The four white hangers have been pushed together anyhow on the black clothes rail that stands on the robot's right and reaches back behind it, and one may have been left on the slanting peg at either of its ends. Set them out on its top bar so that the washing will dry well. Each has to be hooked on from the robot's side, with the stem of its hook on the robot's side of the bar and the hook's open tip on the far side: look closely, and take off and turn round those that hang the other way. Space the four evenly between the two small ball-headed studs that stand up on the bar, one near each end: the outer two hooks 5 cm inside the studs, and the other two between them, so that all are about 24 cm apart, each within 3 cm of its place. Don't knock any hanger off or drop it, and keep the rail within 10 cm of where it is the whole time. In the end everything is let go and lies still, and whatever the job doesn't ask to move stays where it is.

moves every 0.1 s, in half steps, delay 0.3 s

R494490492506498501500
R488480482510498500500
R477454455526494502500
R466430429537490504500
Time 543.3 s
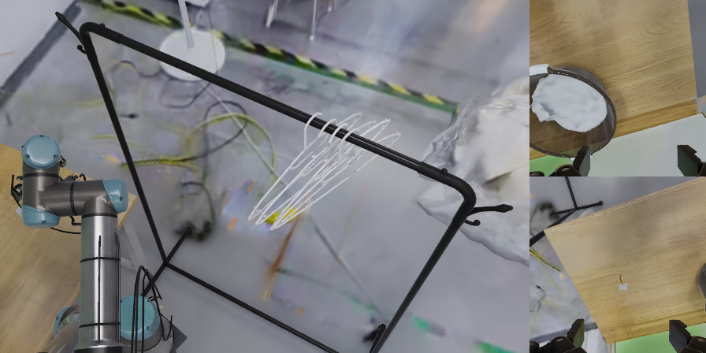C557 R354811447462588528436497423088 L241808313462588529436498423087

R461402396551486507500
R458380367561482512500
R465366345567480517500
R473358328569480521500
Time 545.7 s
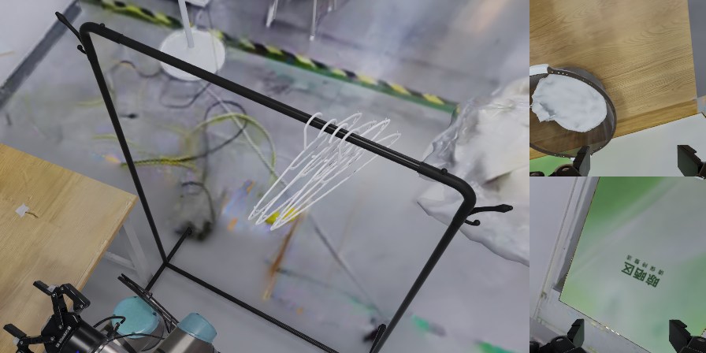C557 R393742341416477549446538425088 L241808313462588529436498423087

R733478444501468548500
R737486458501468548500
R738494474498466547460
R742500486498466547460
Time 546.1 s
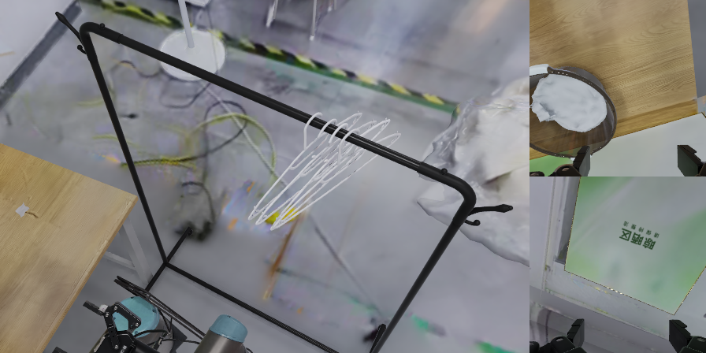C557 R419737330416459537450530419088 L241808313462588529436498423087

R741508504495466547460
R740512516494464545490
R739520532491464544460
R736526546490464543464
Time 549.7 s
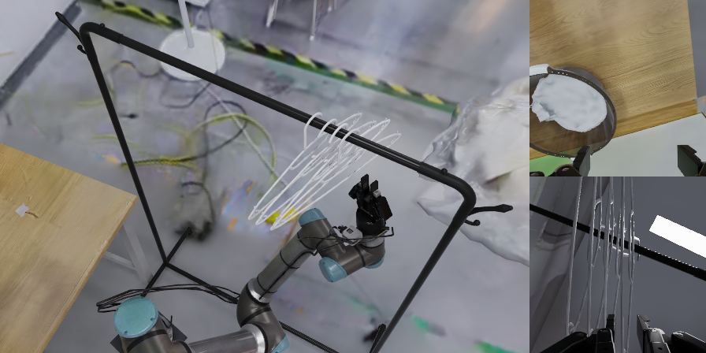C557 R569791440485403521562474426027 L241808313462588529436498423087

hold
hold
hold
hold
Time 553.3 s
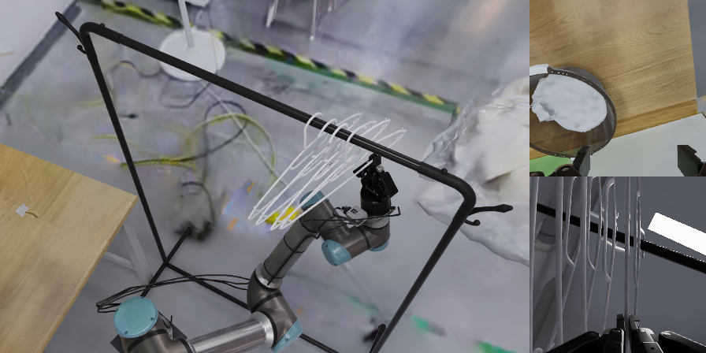C557 R570769443485403520564475428008 L241808313462588529436498423087

R597506454502448499493
R583508458502456499493
R558518471500468500493
R538528481500480500493
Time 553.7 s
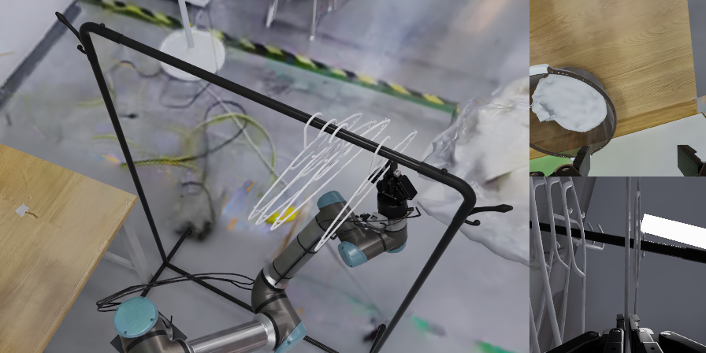C557 R580769439481403516576475440008 L241808313462588529436498423087

R523532492500488500493
R513532498500494500493
R508528502
R506522501
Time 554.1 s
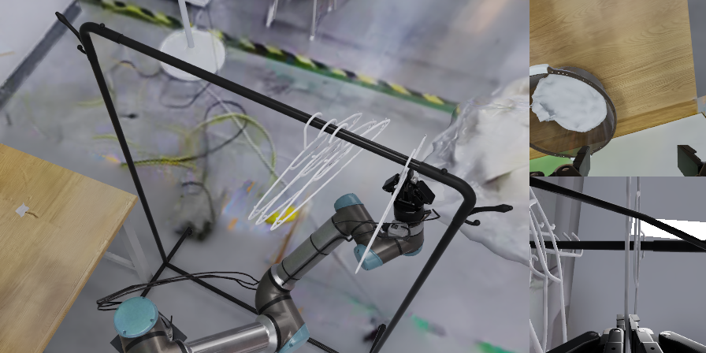C557 R588771435479403513584475452008 L241808313462588529436498423087

R504514502
R503510501
R503508501
R503506501
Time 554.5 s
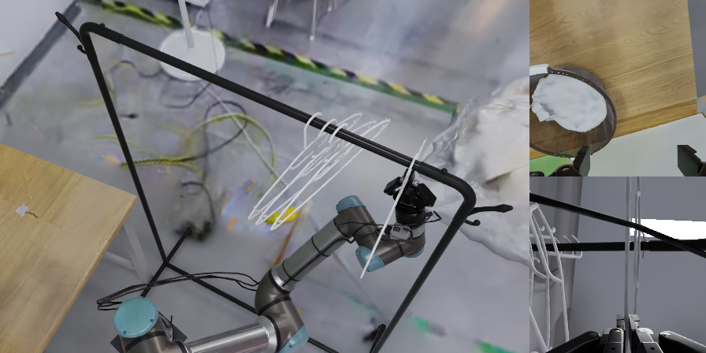C557 R589774434478403513585475454008 L241808313462588529436498423087

R501506502
hold
hold
hold
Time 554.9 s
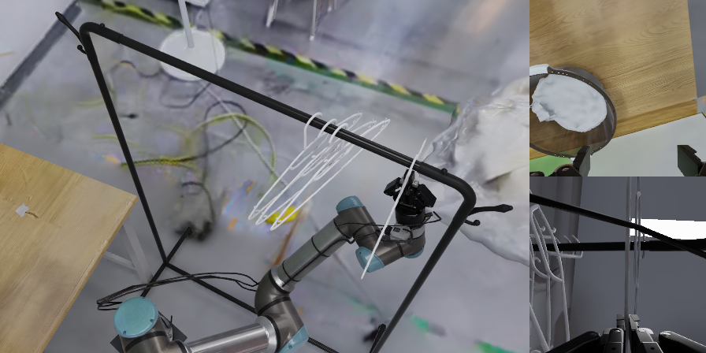C557 R590774434479403513585475454008 L241808313462588529436498423087

hold
R500502500500500500514
R500504500500500500506
R500504500500500500506
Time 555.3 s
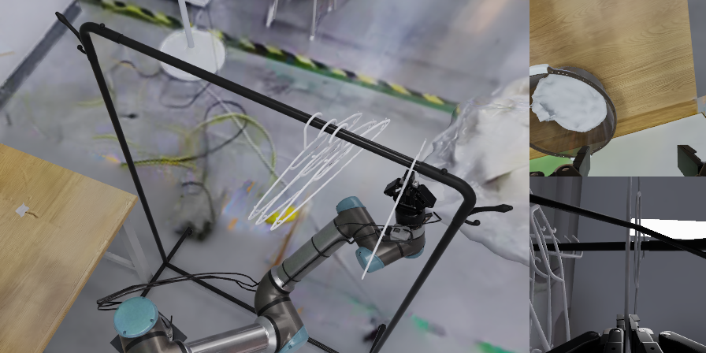C557 R590775434479403513585475454008 L241808313462588529436498423087

R500504500500500500506
hold
hold
R502512499500500500513
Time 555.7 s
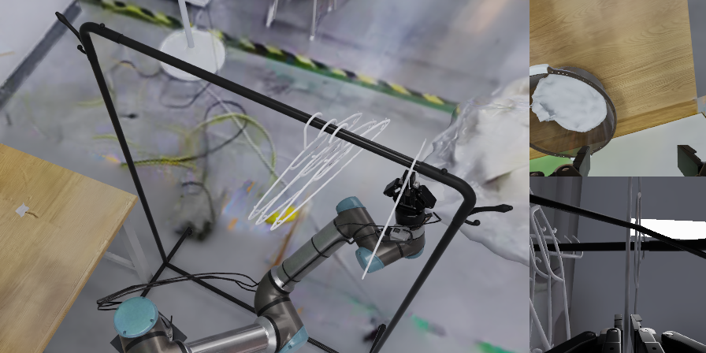C557 R590775434479403512585475454014 L241808313462588529436498423087

R505526497500500500513
R508554494500500500513
R512578492500500500513
R498584497502504503505
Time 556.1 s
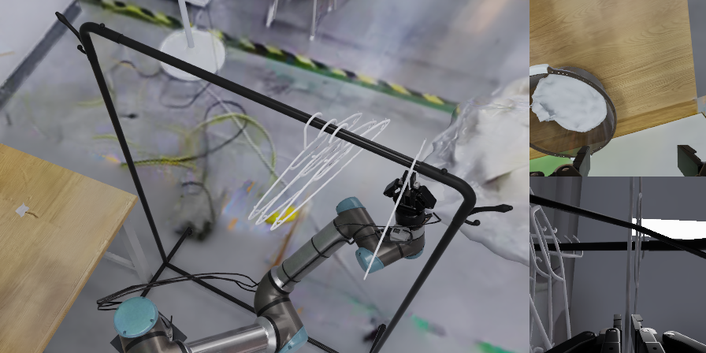C557 R590776434479403513585475454013 L241808313462588529436498423087

R484582501503506505500
R445566515506510508500
R411550529508514512500
R367528546511518517500
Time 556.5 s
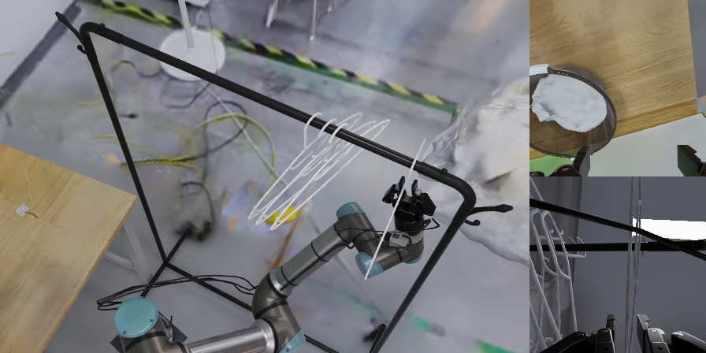C557 R591784434479403512585476454027 L241808313462588529436498423087

R333512560513524520500
R307496568516526523500
R291486573517528525500
R302482568516526523500
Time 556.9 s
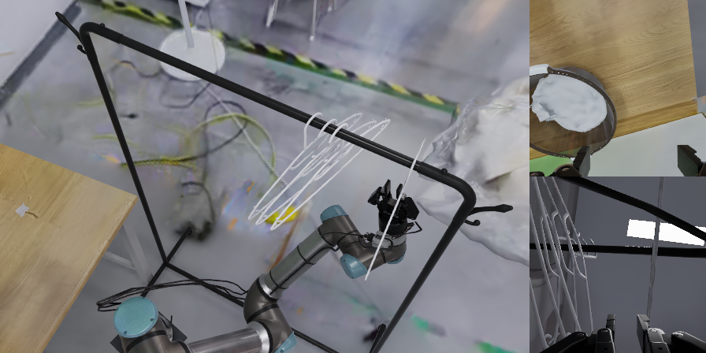C557 R581790437484402510583481448027 L241808313462588529436498423087

R315482562515524522500
R355484547511518517500
R389488536508514512500
R429492524506510508500
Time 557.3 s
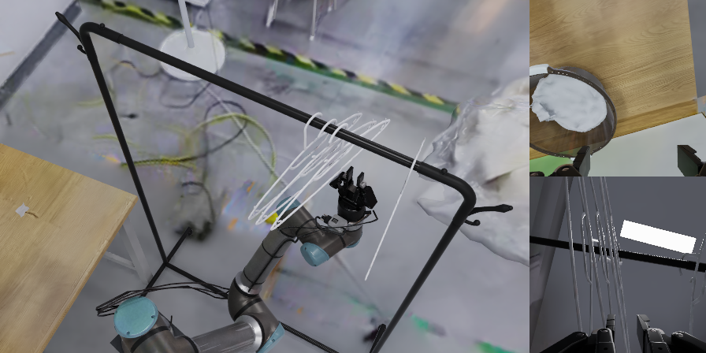C557 R558789446494400505579493439027 L241808313462588529436498423087

R458494514503506505500
R478496507
R491498504
R497500502
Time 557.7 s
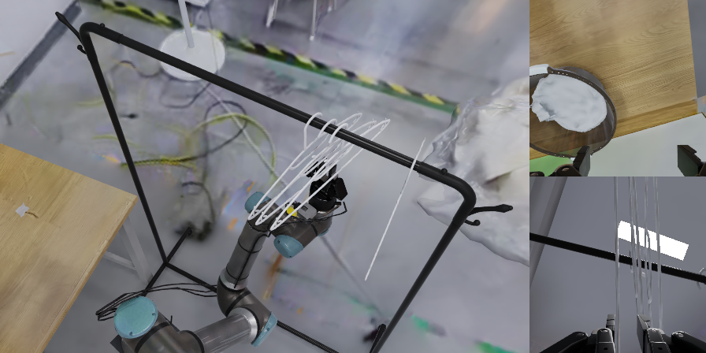C557 R543787450500400501575499433027 L241808313462588529436498423087

hold
hold
hold
hold
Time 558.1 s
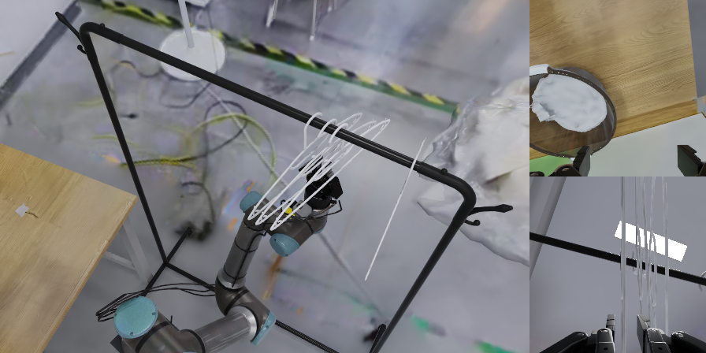C557 R541787451501400500574500433027 L241808313462588529436498423087

hold
R500488500
R500478500
R501454502
R499432503502500499500
R499426503
R498426501
R500438500
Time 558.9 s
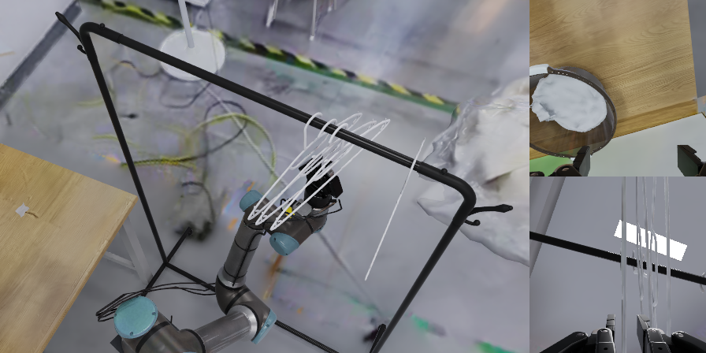C557 R541785451501400500574501432027 L241808313462588529436498423087

R500448500
R500464500502500499474
R500476500500500500474
R496474501500500500474
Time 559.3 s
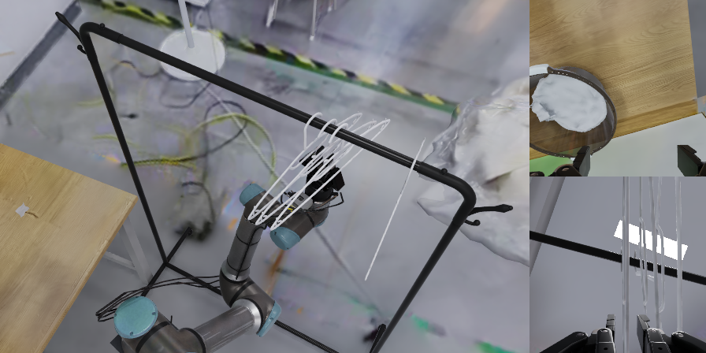C557 R541777452501400500574501432027 L241808313462588529436498423087

R491470501
R487464502500500500484
R482462502502500499493
R484468501502500499493
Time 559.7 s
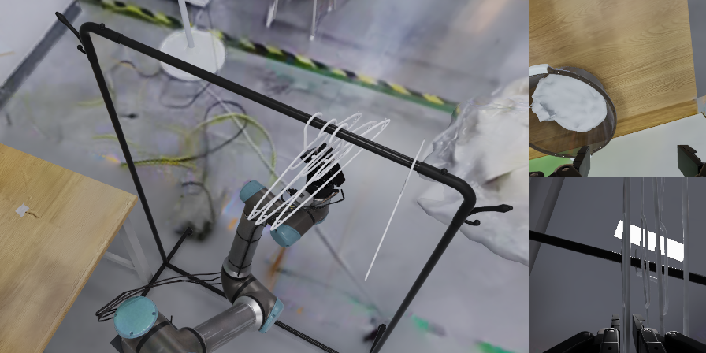C557 R541773452501400500574501432012 L241808313462588529436498423087

R488476501502500499493
R493486500
R496490498
R497494499
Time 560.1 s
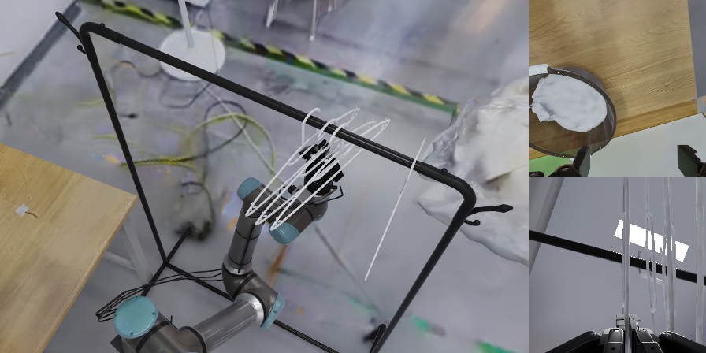C557 R540770452501400500574501433008 L241808313462588529436498423087

R499496498
hold
hold
hold
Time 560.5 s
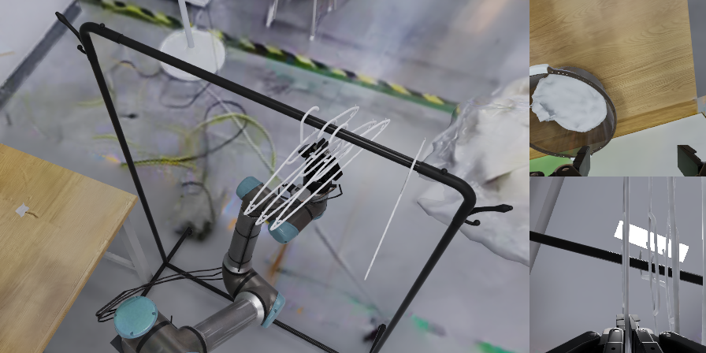C557 R539769452501400499574501433008 L241808313462588529436498423087

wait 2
R490504507
R478506515500498500493
R446512534500494500493
R415518553500492500493
R378518573497488499493
R346514587497488499493
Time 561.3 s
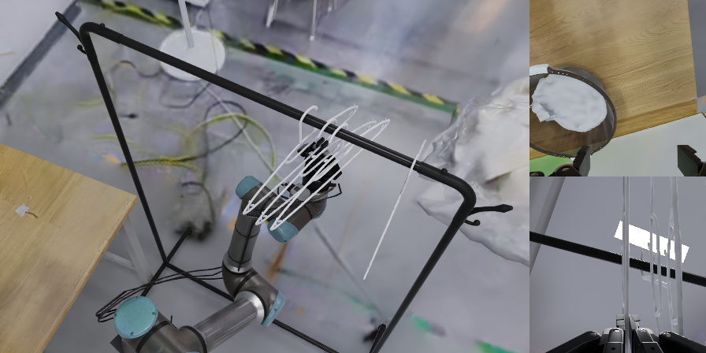C557 R538768453500400499574501433008 L241808313462588529436498423087

R324508597497488499493
R312502600497488499493
R304498603500488500493
R303494604500488500493
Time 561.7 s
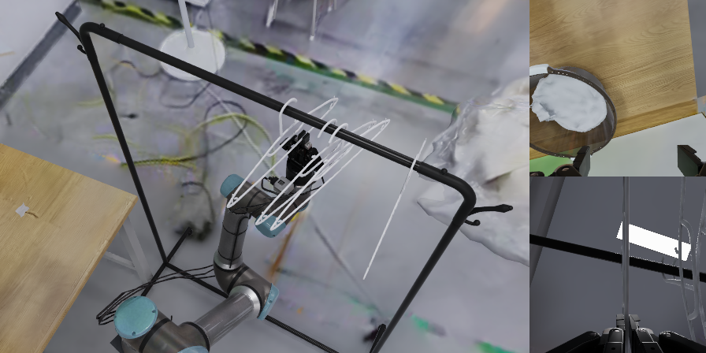C557 R525770460500400499577501436008 L241808313462588529436498423087

R300494604500488500493
R300492604500488500493
R300492604499488498493
R300490604499488498493
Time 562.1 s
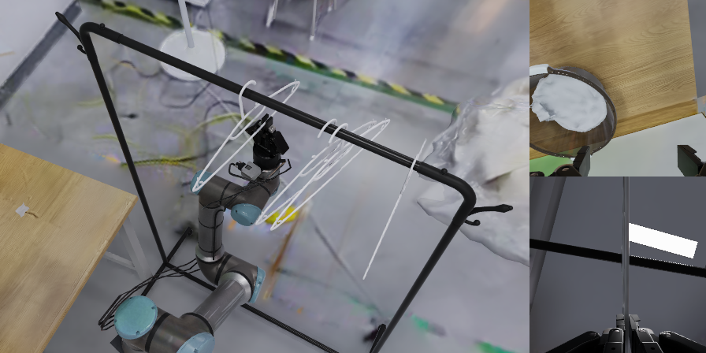C557 R502769473500400500580500440008 L241808313462588529436498423087

R299490602499488498493
R297490603500488500493
R297492603500486500493
R297494603500486500493
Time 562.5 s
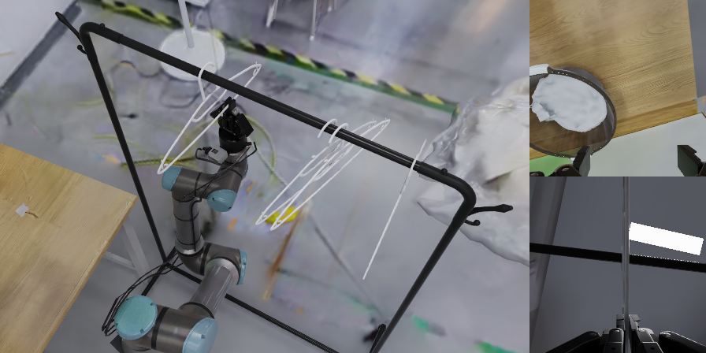C557 R478768486500400500583500444008 L241808313462588529436498423087

R307494597500488500493
R318496591500488500493
R347498577500490500493
R374502563500492500493
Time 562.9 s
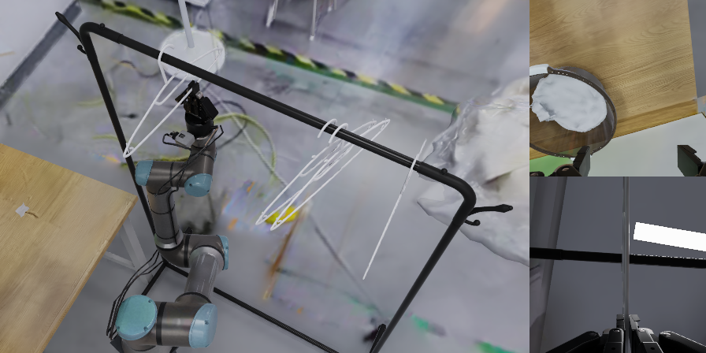C557 R454767498500400500586500448008 L241808313462588529436498423087

R410514546
R440524533
R466530521
R482534517
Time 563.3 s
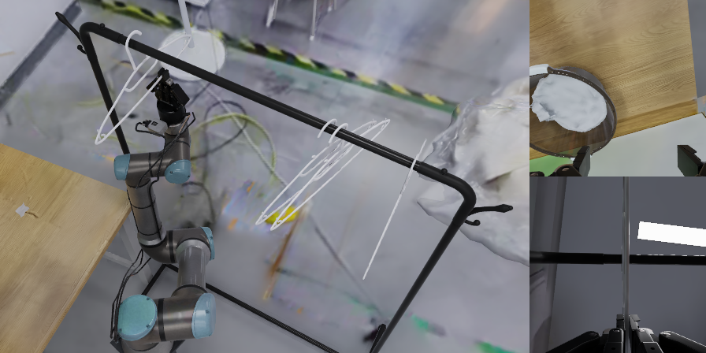C557 R435767508500400500588500452008 L241808313462588529436498423087

R492528510
R497520507
R498512504
R498508504
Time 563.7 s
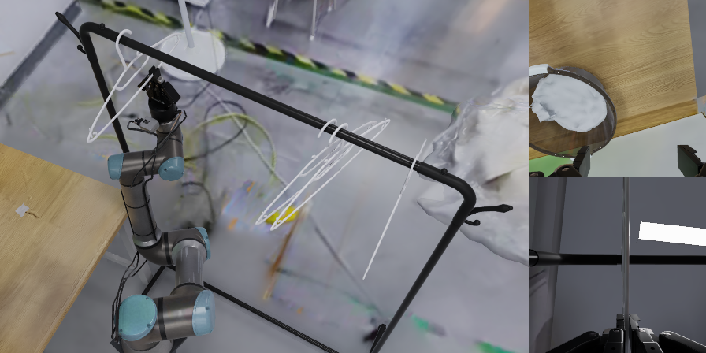C557 R430770511500400500588500453008 L241808313462588529436498423087

R498506501
R498504501
hold
hold
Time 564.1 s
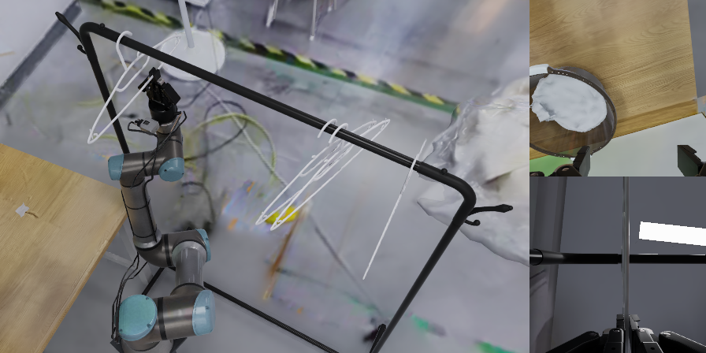C557 R430771512500400500588500453008 L241808313462588529436498423087

hold
hold
R500502500500500500514
R500504500500500500506
R500504500500500500506
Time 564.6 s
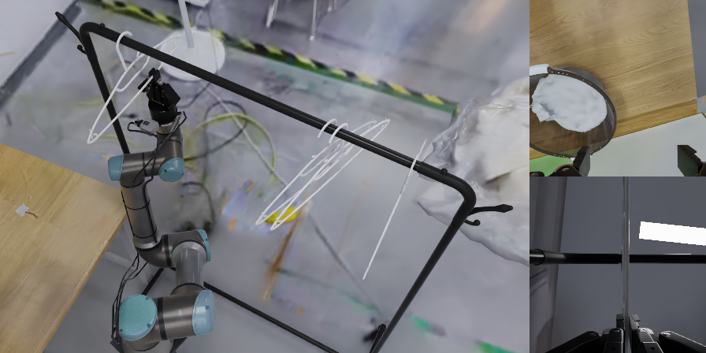C557 R430772512500400500588500453008 L241808313462588529436498423087

R501506502500500500506
R501504502
hold
R502514499500500500513
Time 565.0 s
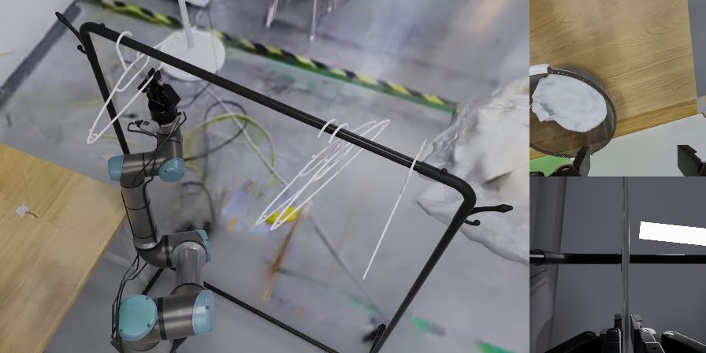C557 R429772512500400500588500453015 L241808313462588529436498423087

R502528499500500500513
R505558497500500500513
R508584494501500502513
R524592486502502503505
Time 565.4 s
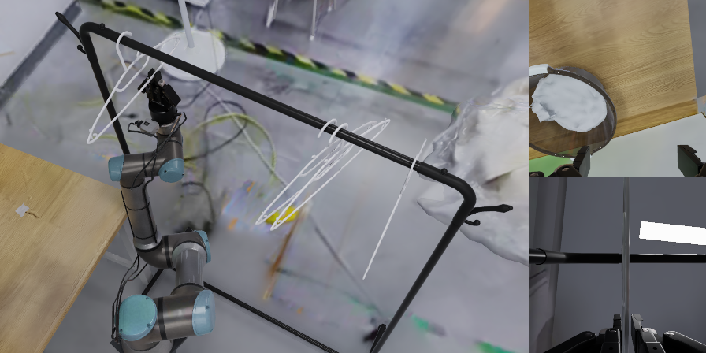C557 R429773512500400500588499453014 L241808313462588529436498423087

R539594479504502507500
R569580459506506513500
R595568443510508518500
R629546420514510524500
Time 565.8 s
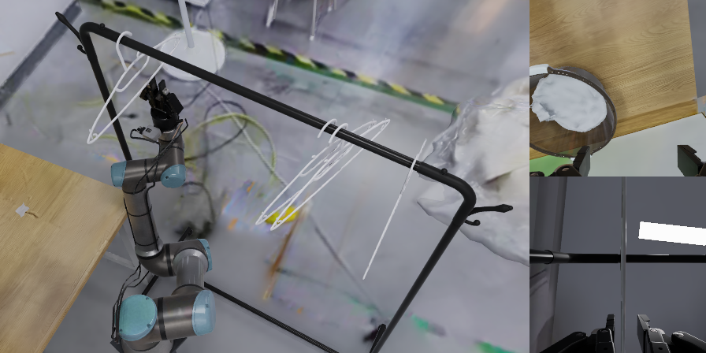C557 R430781512500400500588500453027 L241808313462588529436498423087

R657530404517512529500
R679514389521514531500
R690504381522516533500
R697496377524516535500
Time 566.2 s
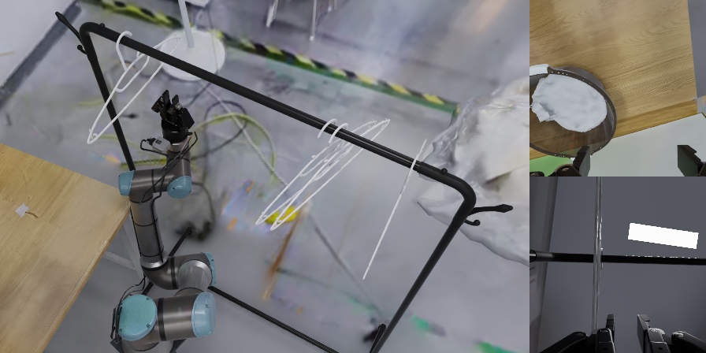C557 R441790506507400496587508450027 L241808313462588529436498423087

R699492373525516534500
R699488373526516535500
R701486372526516535500
R699482370528516534500
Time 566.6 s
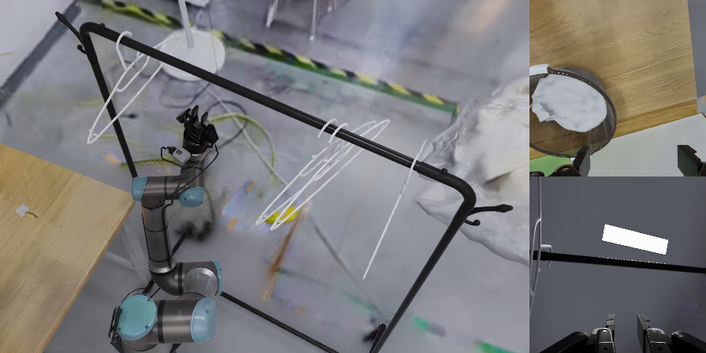C557 R463791492520403487581524446027 L241808313462588529436498423087

R699482370528516534500
R699480370528516531500
R698480371528516531500
R698480371530516530500
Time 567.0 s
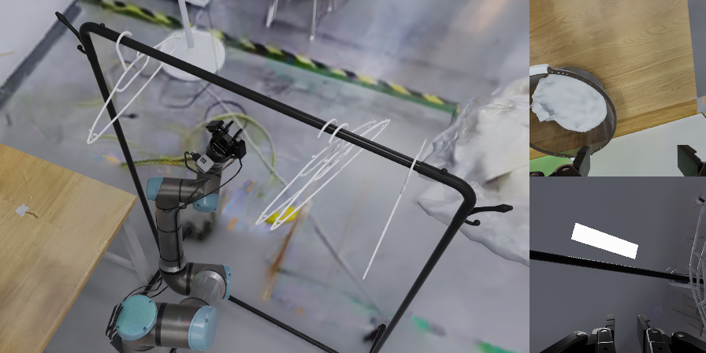C557 R487790477532409475573541445027 L241808313462588529436498423087

R696478372530516530500
R680480384528516527500
R662480393527514525500
R627484417521512520500
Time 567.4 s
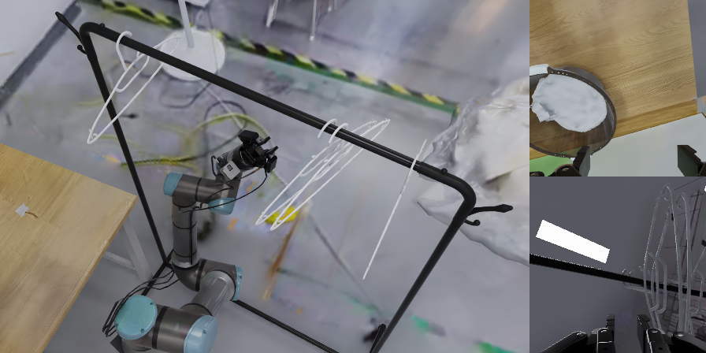C557 R511788462542417463562556446027 L241808313462588529436498423087

R596486435516508516500
R561490459511506509500
R535492474506502506500
R519494485
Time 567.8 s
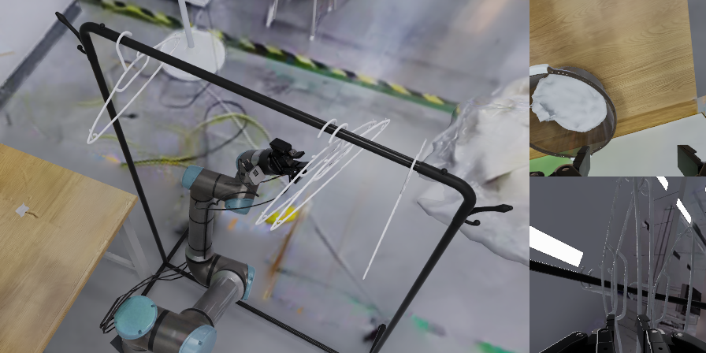C557 R531786450548427452552568449027 L241808313462588529436498423087

R509496492
R505496497
R503498498
hold
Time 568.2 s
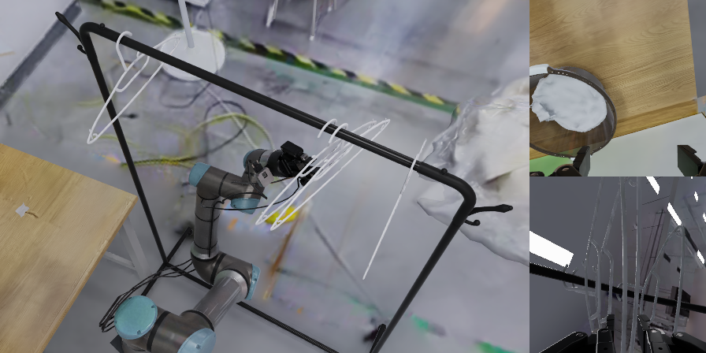C557 R536785446549430449549571450027 L241808313462588529436498423087

hold
hold
hold
hold
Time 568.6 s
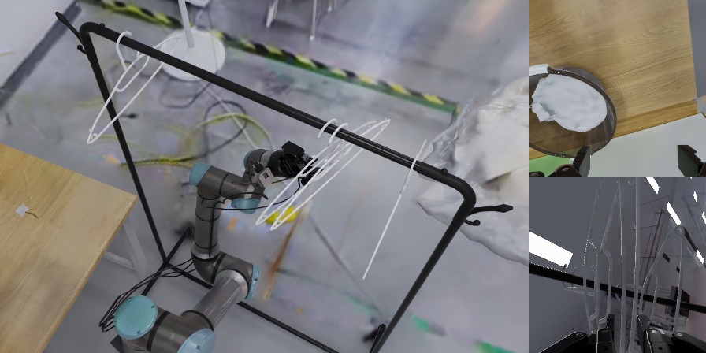C557 R537785446550430448549572450027 L241808313462588529436498423087

R502492496
R506482491
R517468479501498502500
R529456468
R533452463
R535452462
R529460468
R524468474
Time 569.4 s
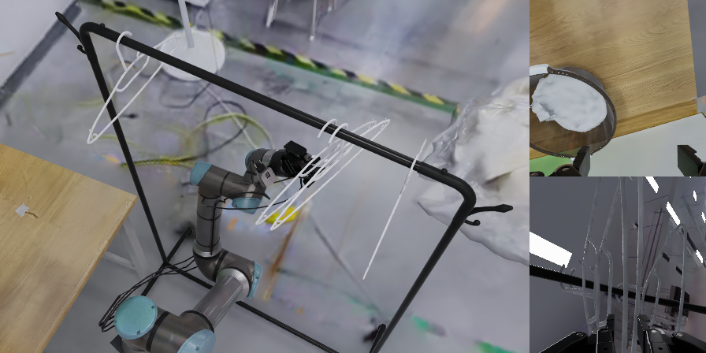C557 R539781444550430448549572451027 L241808313462588529436498423087

R518478483498500501473
R510486491498500501473
R503480498498500501473
R497474502
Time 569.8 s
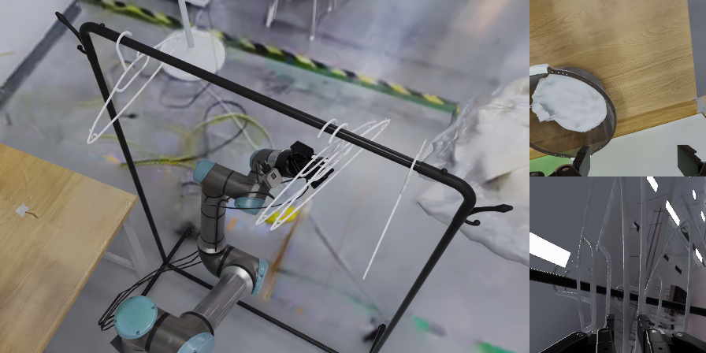C557 R542776440550431448549572451027 L241808313462588529436498423087

R490468507500500500484
R488464511500500500493
R488472511500500500493
R491480508500500500493
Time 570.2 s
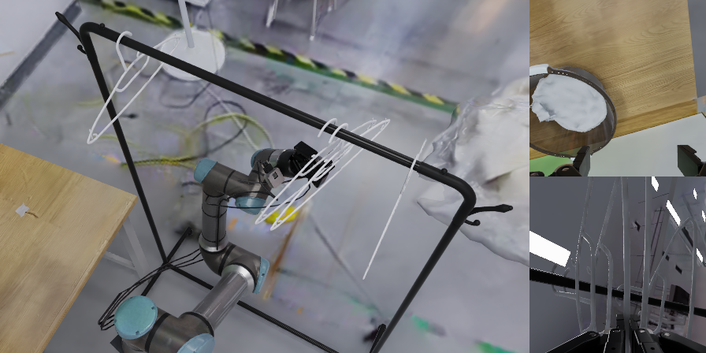C557 R543774439551431449549572451008 L241808313462588529436498423087

R493488504
R495494503
R497498502
hold
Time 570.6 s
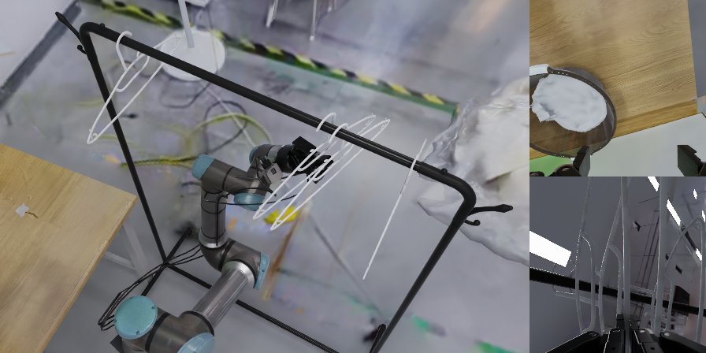C557 R542770440551431449549572451008 L241808313462588529436498423087

hold
hold
hold
hold
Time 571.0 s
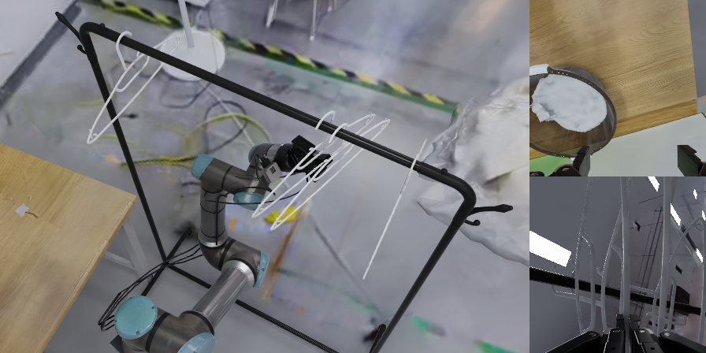C557 R541770440551431449549572451008 L241808313462588529436498423087

R502494511
R503486522
R504478548
R501470569499500498493
R494484584499504498493
R488500590498508497493
R470528588498520497493
R456550581499528498493
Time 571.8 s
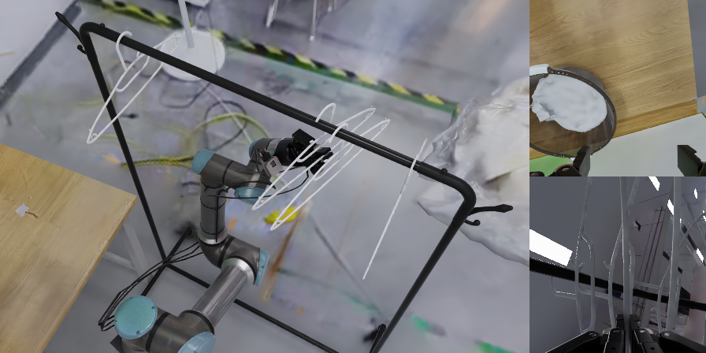C557 R542768445551430449549572451008 L241808313462588529436498423087

R432572563499546498493
R410588546500558500493
R380596518500588500493
R355600496500614500493
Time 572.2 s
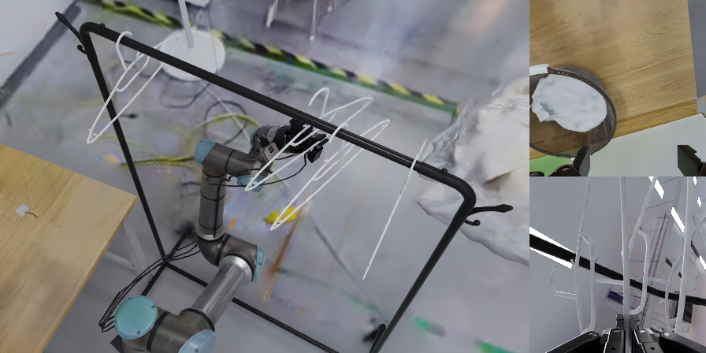C557 R539769455546429446547571447008 L241808313462588529436498423087

R339592476501638502493
R331584464501656502493
R333566456503666501493
R335552452503672501493
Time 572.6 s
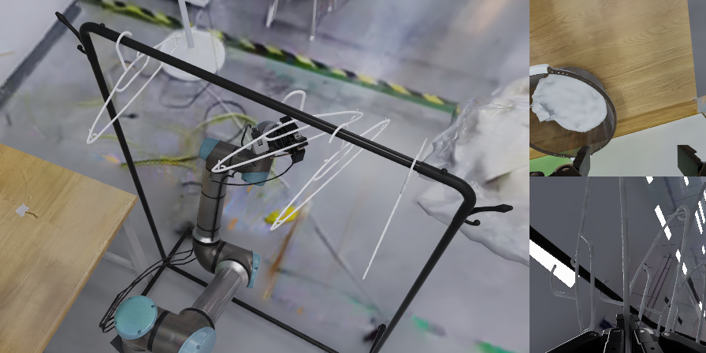C557 R525779458526429435527570434008 L241808313462588529436498423087

R339528452503674501493
R343508449502676499493
R343480447502676499493
R346456447502676499493
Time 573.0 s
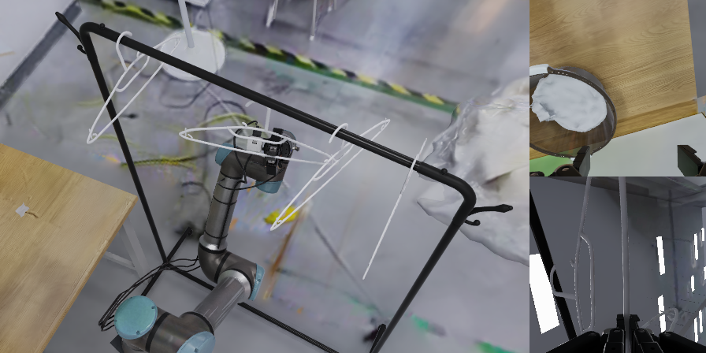C557 R505787453480428433480570431008 L241808313462588529436498423087

R356432455501664497493
R366416463501654497493
R390410483501632497493
R407406498501614497493
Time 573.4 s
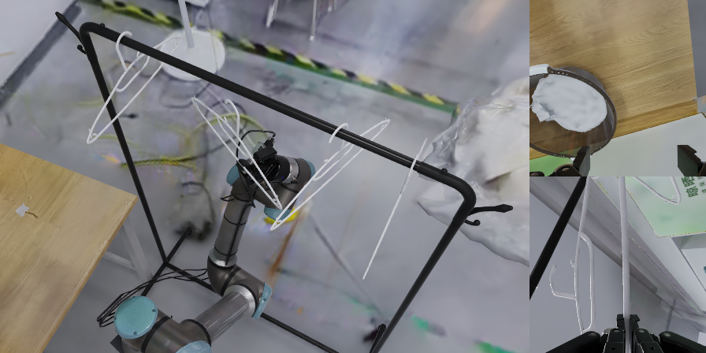C557 R486785446440428464439570462008 L241808313462588529436498423087

R432416524501594497493
R451426545501580497493
R471448568499568498493
R485468585499560498493
